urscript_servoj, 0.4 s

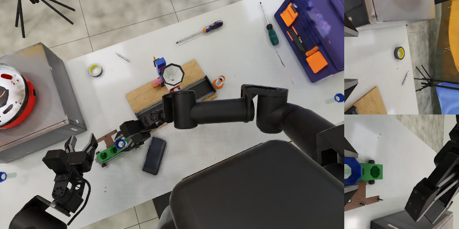R joints -35 -15 77 -90 -20 21 28, 259 221 123, -13 85 -50, 99 15 -1, 40. L joints -8 97 -73 -127 61 -28 29, 316 323 196, 81 -22 -54, -26 -96 0, 60. Camera 158 49 893, 18 -7 -98, -36 -93 0
servoj([-0.6132, -0.2605, 1.3522, -1.5783, -0.3479, 0.3677, 0.4954]) # right
rq_move(160) # right
servoj([-0.1354, 1.6937, -1.2823, -2.2197, 1.0676, -0.4925, 0.5079]) # left
rq_move(112) # left

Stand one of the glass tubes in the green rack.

servoj([-0.6114, -0.2477, 1.3615, -1.5293, -0.3420, 0.3292, 0.4987]) # right
rq_move(255) # right
rq_move(111) # left
